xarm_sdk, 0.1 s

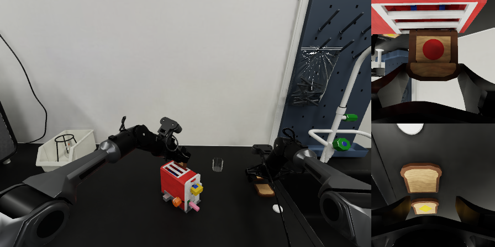R 568 -317 49, 40 7 -91, -7 100 4, 78. L 560 3 179, 61 -59 -53, 70 71 2, 67. Camera -1 -16 531, 92 0 -39, 0 -100 0
right.set_servo_cartesian([568.3, -316.9, 48.8, 177.3, 23.8, -177.3])
right.set_gripper_position(778)
left.set_servo_cartesian([559.7, 3.3, 179.2, 178.0, 58.2, 134.0])
left.set_gripper_position(667)

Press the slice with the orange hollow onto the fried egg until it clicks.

right.set_servo_cartesian([568.1, -335.2, 59.8, 180.1, 24.7, -177.1])
right.set_gripper_position(786)
left.set_servo_cartesian([551.9, 1.5, 194.5, 179.1, 59.1, 134.4])
left.set_gripper_position(261)
